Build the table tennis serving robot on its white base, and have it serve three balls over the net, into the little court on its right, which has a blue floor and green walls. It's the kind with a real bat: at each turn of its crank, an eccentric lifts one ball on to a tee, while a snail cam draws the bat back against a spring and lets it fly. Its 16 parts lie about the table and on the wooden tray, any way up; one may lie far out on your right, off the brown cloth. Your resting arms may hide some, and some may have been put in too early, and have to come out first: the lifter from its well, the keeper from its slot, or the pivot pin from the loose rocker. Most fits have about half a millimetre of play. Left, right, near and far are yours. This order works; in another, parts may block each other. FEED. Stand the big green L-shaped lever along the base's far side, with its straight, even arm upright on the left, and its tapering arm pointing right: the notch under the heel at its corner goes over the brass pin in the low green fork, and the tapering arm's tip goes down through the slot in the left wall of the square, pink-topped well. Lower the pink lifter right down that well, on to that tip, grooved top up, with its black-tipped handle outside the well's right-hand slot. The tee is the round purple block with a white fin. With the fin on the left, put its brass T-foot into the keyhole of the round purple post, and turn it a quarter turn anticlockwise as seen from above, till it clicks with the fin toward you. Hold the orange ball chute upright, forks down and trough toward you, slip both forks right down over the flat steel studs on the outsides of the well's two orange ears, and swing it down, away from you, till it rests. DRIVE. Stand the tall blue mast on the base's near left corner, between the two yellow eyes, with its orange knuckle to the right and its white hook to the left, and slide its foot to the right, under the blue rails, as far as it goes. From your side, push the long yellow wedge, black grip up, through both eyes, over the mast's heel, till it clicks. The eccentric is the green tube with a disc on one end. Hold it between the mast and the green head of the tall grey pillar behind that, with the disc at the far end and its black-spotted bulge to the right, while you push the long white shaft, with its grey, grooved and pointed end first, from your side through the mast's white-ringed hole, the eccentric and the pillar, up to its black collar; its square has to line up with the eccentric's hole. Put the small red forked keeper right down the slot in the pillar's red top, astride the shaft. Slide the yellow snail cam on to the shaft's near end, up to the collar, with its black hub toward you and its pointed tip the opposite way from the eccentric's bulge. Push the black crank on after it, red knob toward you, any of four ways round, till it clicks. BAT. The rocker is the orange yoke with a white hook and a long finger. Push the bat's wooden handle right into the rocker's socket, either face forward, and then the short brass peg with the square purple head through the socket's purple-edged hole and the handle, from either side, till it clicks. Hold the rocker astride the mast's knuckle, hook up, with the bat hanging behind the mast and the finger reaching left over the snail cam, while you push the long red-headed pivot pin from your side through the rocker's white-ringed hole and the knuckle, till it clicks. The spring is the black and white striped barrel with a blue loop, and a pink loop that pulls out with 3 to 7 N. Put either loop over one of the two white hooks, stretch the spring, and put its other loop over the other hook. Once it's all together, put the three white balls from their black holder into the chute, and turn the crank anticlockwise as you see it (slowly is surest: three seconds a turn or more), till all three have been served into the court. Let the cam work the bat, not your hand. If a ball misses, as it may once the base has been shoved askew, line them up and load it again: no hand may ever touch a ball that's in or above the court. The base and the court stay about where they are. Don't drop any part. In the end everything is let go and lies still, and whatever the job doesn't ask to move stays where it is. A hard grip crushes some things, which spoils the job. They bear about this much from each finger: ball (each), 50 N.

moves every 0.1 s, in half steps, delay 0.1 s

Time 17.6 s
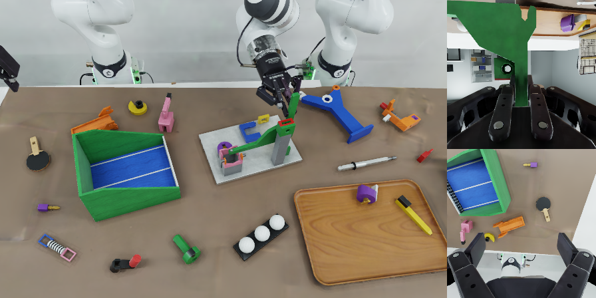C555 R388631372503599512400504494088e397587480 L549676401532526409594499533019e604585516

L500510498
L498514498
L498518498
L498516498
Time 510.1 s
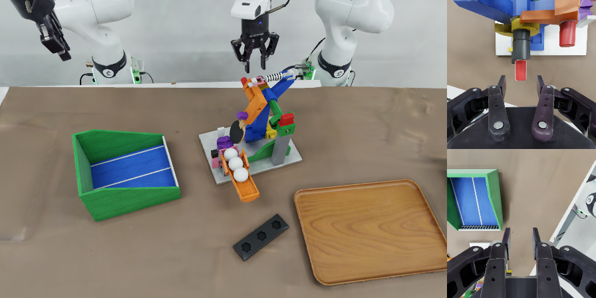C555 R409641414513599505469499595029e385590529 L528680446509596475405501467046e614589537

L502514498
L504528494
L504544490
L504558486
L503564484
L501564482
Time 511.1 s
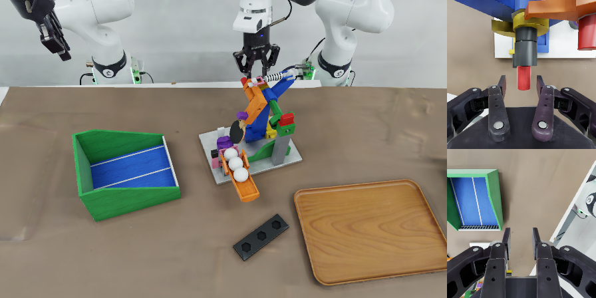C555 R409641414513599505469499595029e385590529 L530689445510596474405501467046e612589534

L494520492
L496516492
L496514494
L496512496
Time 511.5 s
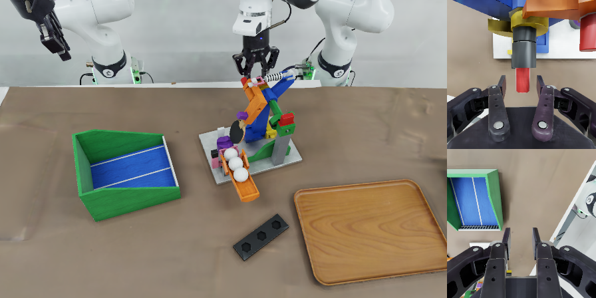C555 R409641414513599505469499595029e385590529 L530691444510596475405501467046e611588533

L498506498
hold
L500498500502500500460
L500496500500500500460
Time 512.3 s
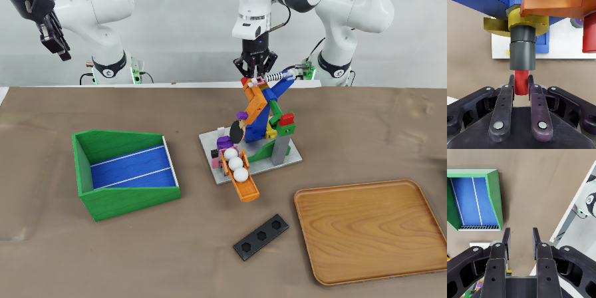C555 R409641414513599505469499595029e385590529 L529692444510596475405501467021e610588532

L500496500500500500479
L500496500
L500496500
L500496500
L500496500
L500496500
L500496500
L500496500
L500496500
L500496500
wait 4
L502498496
L504500492
L506500488
L509500484
L509500480
L509500478
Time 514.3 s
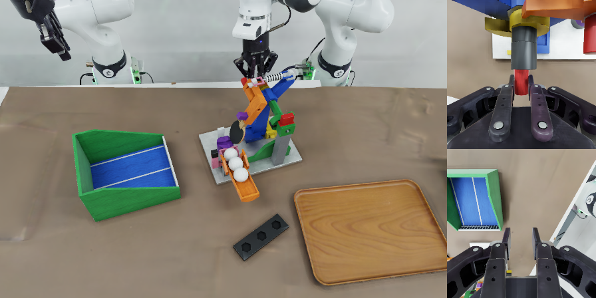C555 R409641414513599505469499595029e385590529 L530692443510597476406501467021e610588532

L509500474
L511500470
L511500470
L511500470
L511500470
L511500470
L511500470
L511500470
L511500470
L511500470
L507500474
L503500478
L499500482
L494498488
L490498492
L486498496
L486498496
L482498493
L478496493
L476496491
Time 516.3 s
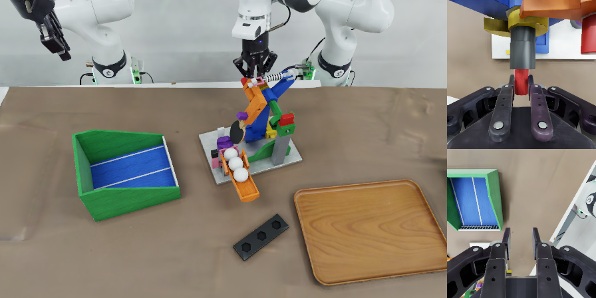C555 R409641414513599505469499595029e385590529 L529692443510597476406501467021e610588531

L472492489
L470490489
L472488487
L472486487
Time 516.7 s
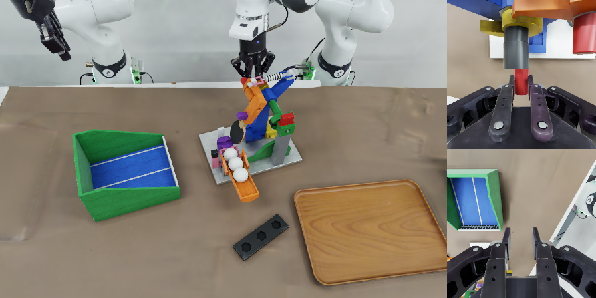C555 R409641414513599505469499595029e385590529 L527691443510597476405501467021e609587530

L474484489
L480486489
L482484491
L486486492
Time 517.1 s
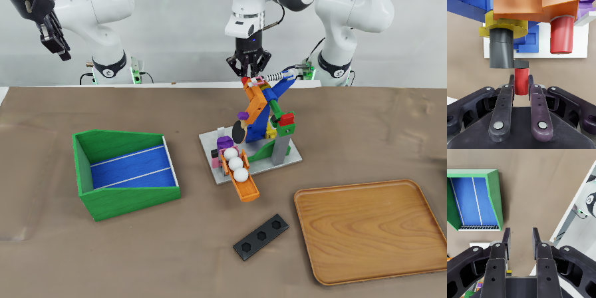C555 R409641414513599505469499595029e385590529 L523689442508597476405500468021e608587528

L492490494
L496492496500498494490
L498494496500496494490
L500498496500496494490
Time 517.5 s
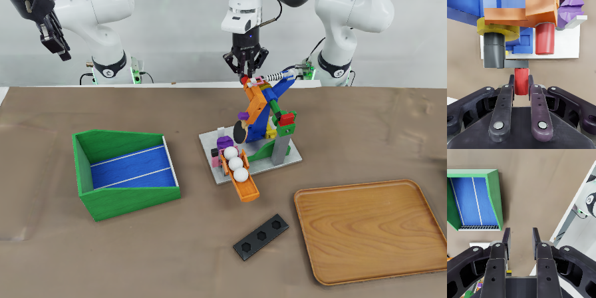C555 R409641414513599505469499595029e385590529 L521686441508597475405499468021e607587528

L502498498502496494490
L502498498
L502500498
L502500498
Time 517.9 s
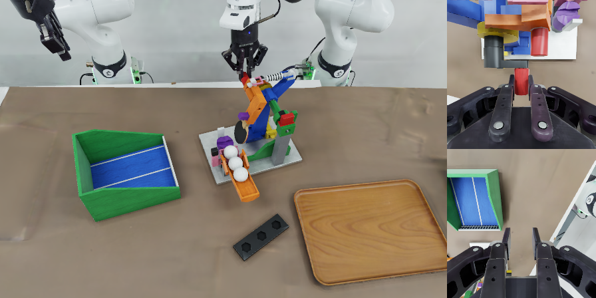C555 R409641414513599505469499595029e385590529 L520683441509596475405500468021e607587528

L502500500
L502500500
L504498500
L506496500
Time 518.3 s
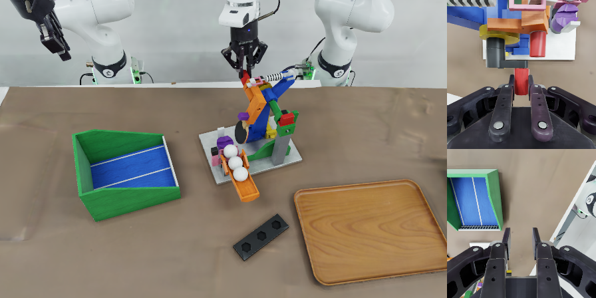C555 R409641414513599505469499595029e385590529 L520681440510596475406501467021e607587528

L506496500
L508494502
L508492502
L510492502
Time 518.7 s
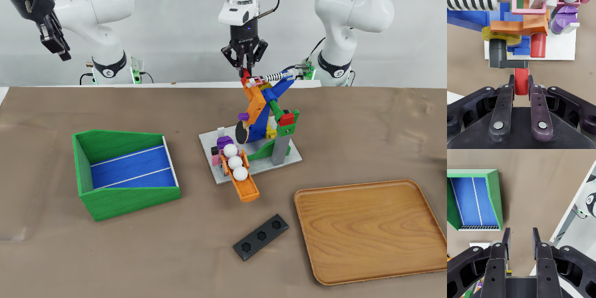C555 R409641414513599505469499595029e385590529 L520679440510597476406502466021e607587528

L512490504
L514488504
L514488504
L518486507
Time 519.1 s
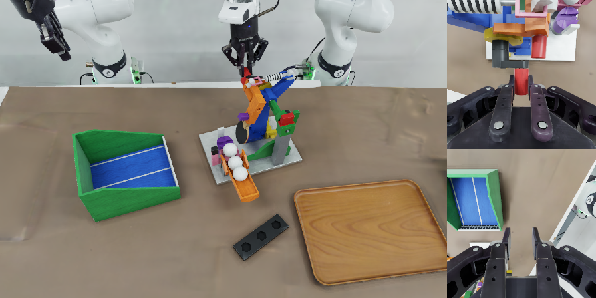C555 R409641414513599505469499595029e385590529 L521678440511597476406502466021e607587528

L520484509
L520486509
L522486509
L522488511
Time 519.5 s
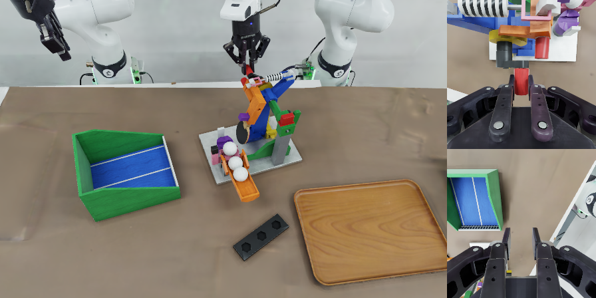C555 R409641414513599505469499595029e385590529 L523676441512596476406503465021e608587529

L522490509
L518494509
L514496506
L512498506
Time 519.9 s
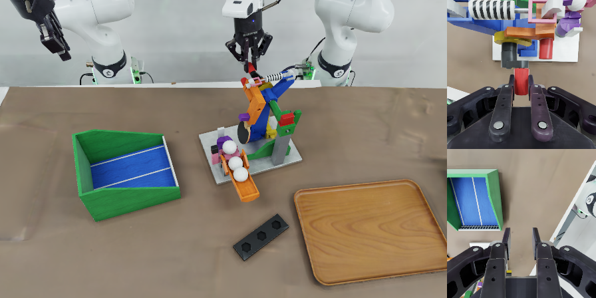C555 R409641414513599505469499595029e385590529 L524674441513596476406504465021e609587530

L512500506500504504490
L512500506500504504490
L512500506
L510500506
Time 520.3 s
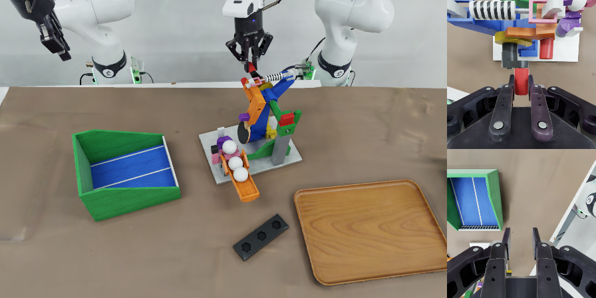C555 R409641414512599505469499595029e385590529 L524674441512596476406503466021e610587531

L506502504
L502504502
L498504502
L498504502
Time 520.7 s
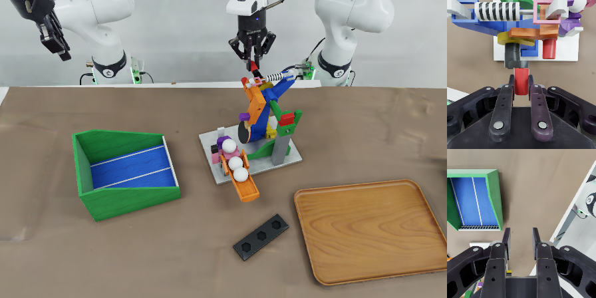C555 R409641414512599505469499595029e385590529 L526674442510596475406502467021e611588533

L498504502
L498504502
L498504502
L498504502
L498504502
L498504502
L498504502
L498504502
L498504502
L498504502
L498504502
L498504502
L498504502
L498504500
L502502502
L508500504
L520496509
L532494513
L544496515
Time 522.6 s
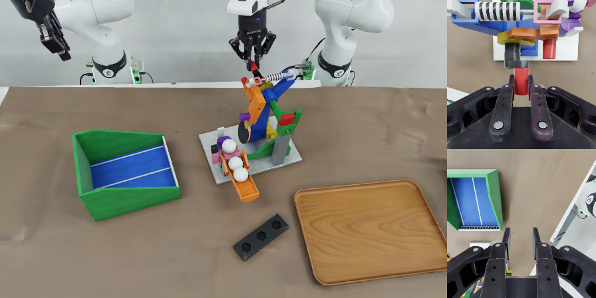C555 R409641414512599505469499595029e385590529 L526674442510597476406501467021e612588534

L553498520
L561504522
L567512522
L567522522
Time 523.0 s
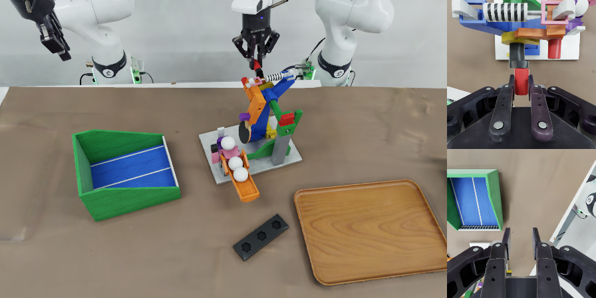C555 R409641414512599505469499595029e385590529 L529673443508597476405500468021e614589536

L565532522
L559542520
L553552518
L544558513
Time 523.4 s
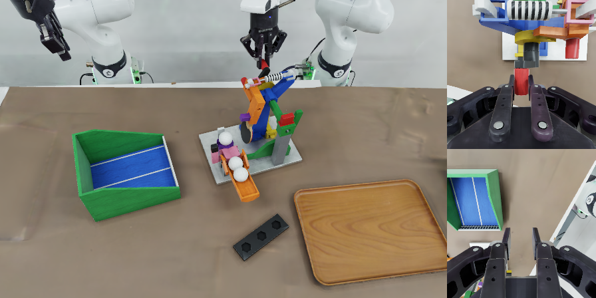C555 R409641414512599505469499595029e385590529 L535675445510596475406501467021e617591540

L532560509
L516556505
L504548500
L494544498
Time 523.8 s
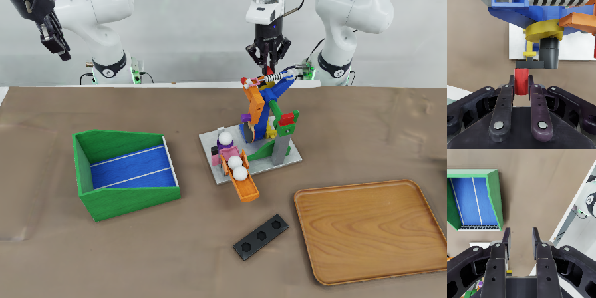C555 R409641414512599505469499595029e385590529 L538683446510597476406502467021e618591541

L488540496
L488532496
L484526493
L482524493
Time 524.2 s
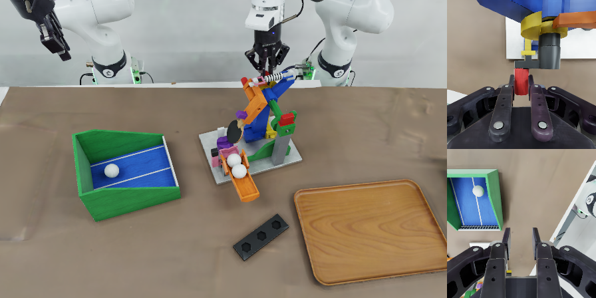C555 R409641414512599505469499595029e385590529 L537687446509597476405501468021e617591539

L482522493
L482520491
L480518491
L478516491
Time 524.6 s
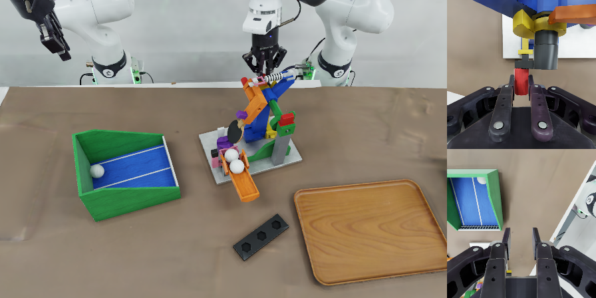C555 R409641414512599505469499595029e385590529 L535690446509597476405501468021e615590538

L480514491
L484510491
L486508492
L488506492
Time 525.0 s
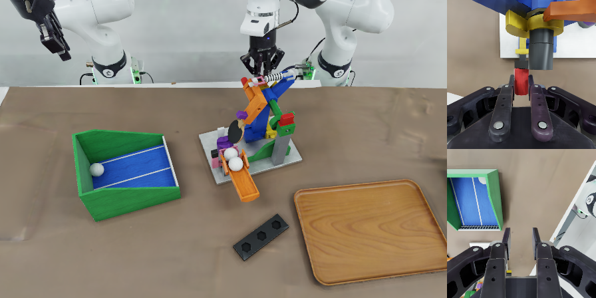C555 R409641414512599505469499595029e385590529 L534691445509597477405501467021e614589536

L490506494
L490506494
L492506494
L494504494
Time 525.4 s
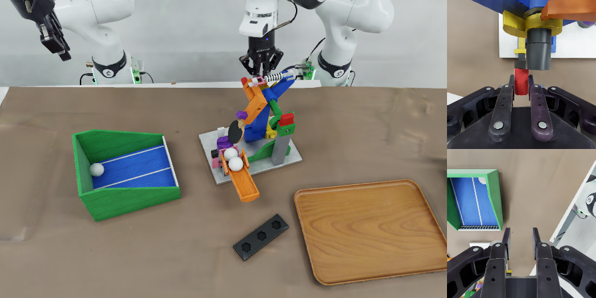C555 R409641414512599505469499595029e385590529 L533691445510597476406501467021e613589536

L496502496
hold
hold
L504498498
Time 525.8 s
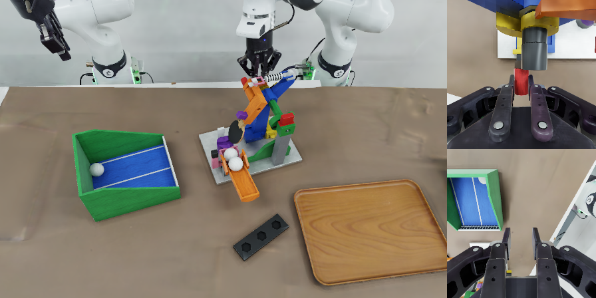C555 R409641414512599505469499595029e385590529 L532692445510597476406502467021e612589535

L504498498
L504498498
L498500498
L490502498
L478502493
L466502489
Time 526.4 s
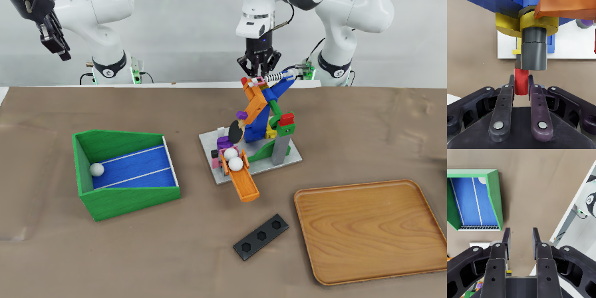C555 R409641414512599505469499595029e385590529 L532692444511596475406502467021e611588534

L458498487
L452492484
L452482484
L452474484
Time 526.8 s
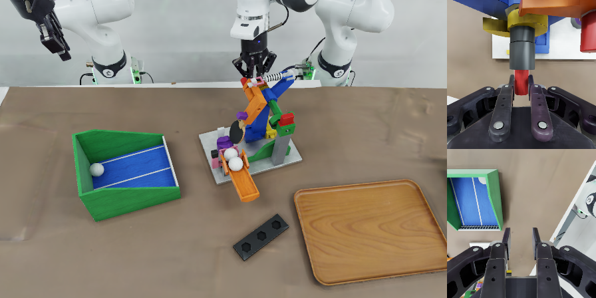C555 R409641414512599505469499595029e385590529 L527692443511596475406502467021e608587530

L458466487
L464458489
L472452491
L478446491
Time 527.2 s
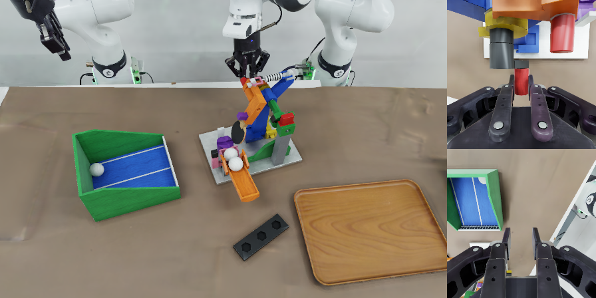C555 R409641414512599505469499595029e385590529 L522689442510597476406502467021e606587527

L486442494
L494438496
L504438500
L514438502
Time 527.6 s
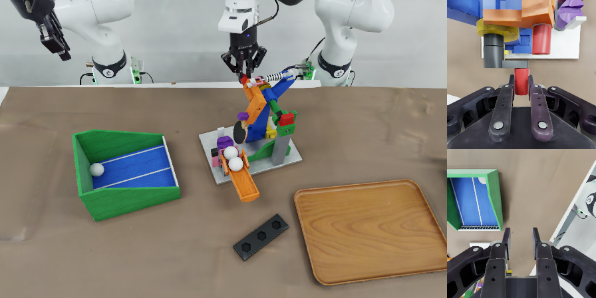C555 R409641414512599505469499595029e385590529 L520684441510597476406502467021e606586527

L524440507
L532440511
L542440513
L549442518
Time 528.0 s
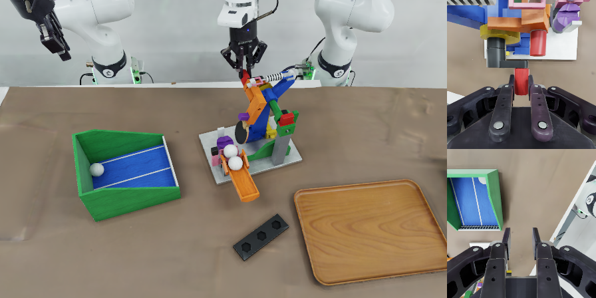C555 R409641414512599505469499595029e385590529 L521680441511596476406502466021e607587528

L557450522
L563460524
L569472526
L573482528
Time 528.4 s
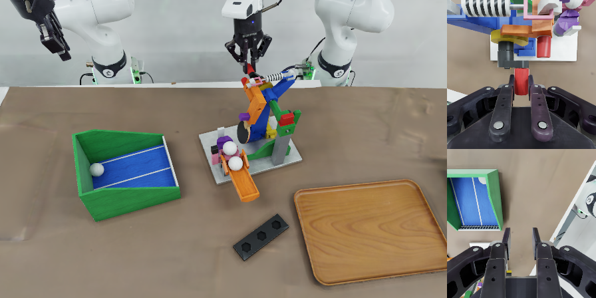C555 R409641414512599505469499595029e385590529 L524675442511596475406502467021e610588532

L577494529
L579504531
L579518531
L579530529506498498490
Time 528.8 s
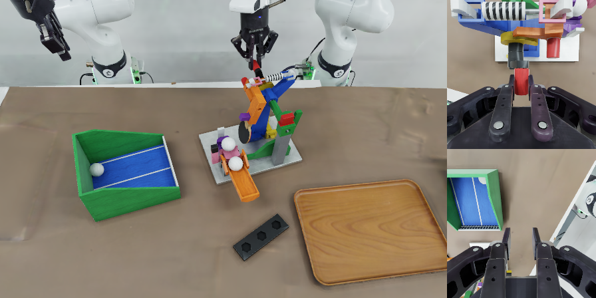C555 R409641414512599505469499595029e385590529 L528673443510596473405500467021e614589536

L575542528508498498490
L571554526508498498490
L565566524510498498490
L557576522510498498490
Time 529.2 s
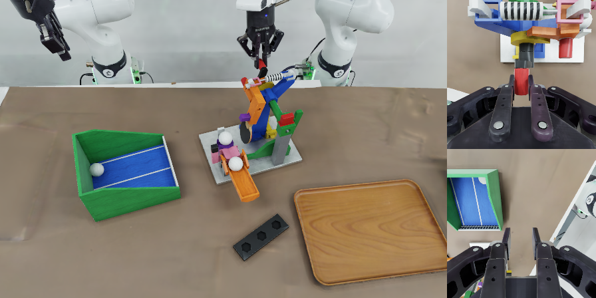C555 R409641414512599505469499595029e385590529 L532674444511595472406501467021e616591540

L547584518510500500490
L538592515512500500490
L520592509510500502490
L498576502508502506490
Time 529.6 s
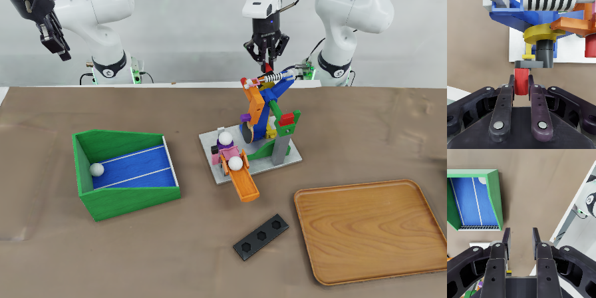C555 R409641414512599505469499595029e385590529 L538683446514596474406504466021e617591541

L488548500506502506490
L486528500506500506490
L486518500504498504490
L486514500
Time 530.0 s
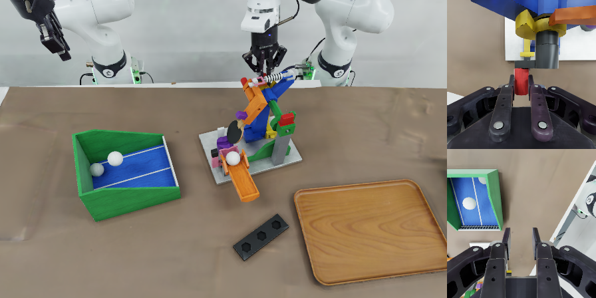C555 R409641414512599505469499595029e385590529 L536689445512596474405503468021e615590538

L488514500
L486512500
L484512499
L484510499
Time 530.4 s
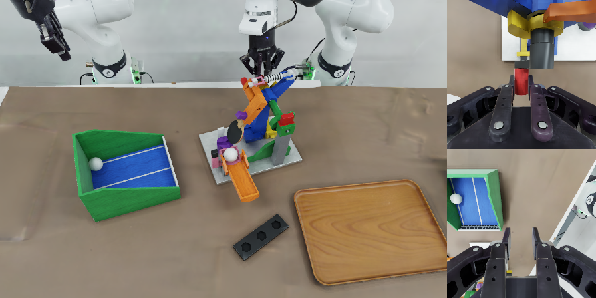C555 R409641414512599505469499595029e385590529 L534690445511596474406502467021e613589537

L488508500
L492506502
L496504502
L496502502
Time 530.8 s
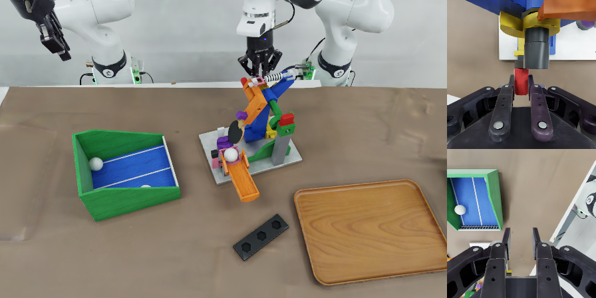C555 R409641414512599505469499595029e385590529 L533691444511596475406502467021e612589535

L498502502
L498502502
hold
hold
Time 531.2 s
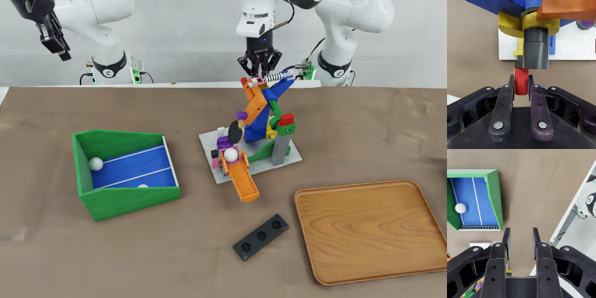C555 R409641414512599505469499595029e385590529 L533691444511596475406503467021e612589535

hold
L500502504
hold
hold
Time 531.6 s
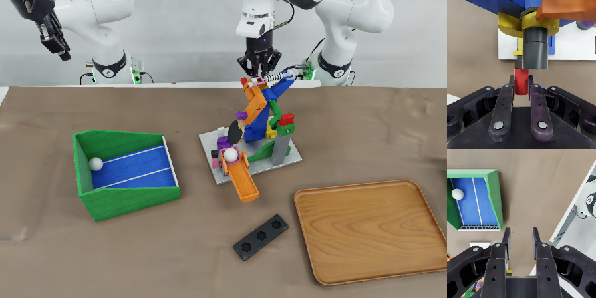C555 R409641414512599505469499595029e385590529 L533691444511596475406502466021e612589535

hold
hold
hold
hold
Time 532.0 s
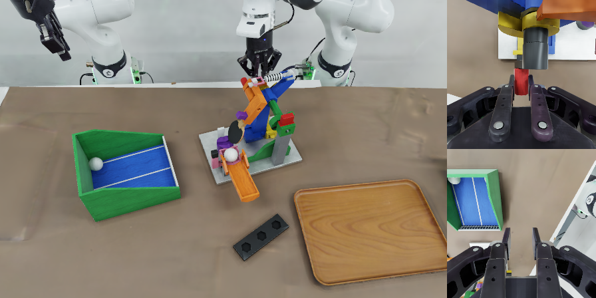C555 R409641414512599505469499595029e385590529 L533691444511596476406502466021e612589535

L496502500
L492502496
L480504491
L468504489
L458498485
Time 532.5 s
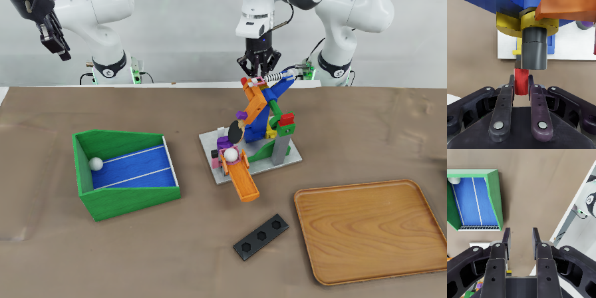C555 R409641414512599505469499595029e385590529 L532692444511596476406502466021e611589534

L453494482
L453484480
L455476481
L459468481
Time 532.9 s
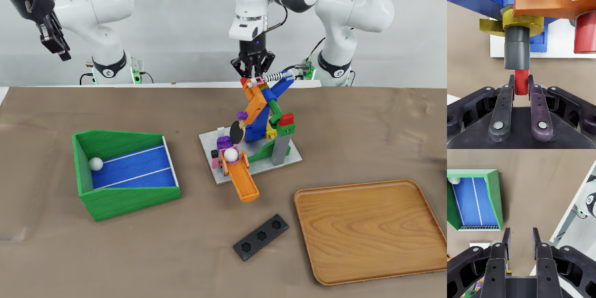C555 R409641414512599505469499595029e385590529 L526692443510597478406502466021e607587530

L463460483494500496490
L469452483492500496490
L472444485492502496490
L480436487492502498490
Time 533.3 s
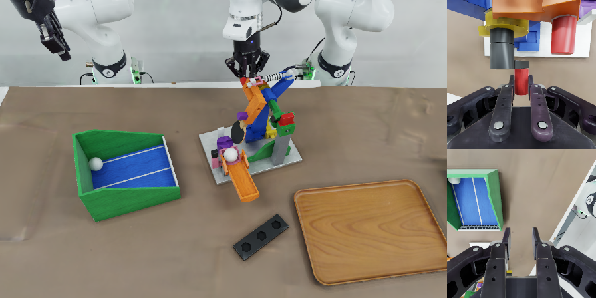C555 R409641414512599505469499595029e385590529 L522689442510597479406503466021e605587527

L488430490490502496490
L500428492490500496490
L510428496490500496490
L520430501492500496490
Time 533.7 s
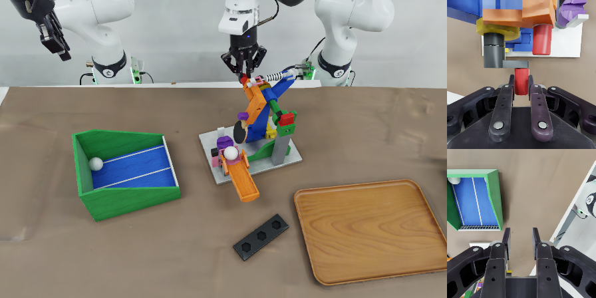C555 R409641414512599505469499595029e385590529 L520684441510597479406502466021e605586527

L530430503492502496490
L540432507490502496490
L550434512490500498490
L560442514492500498490
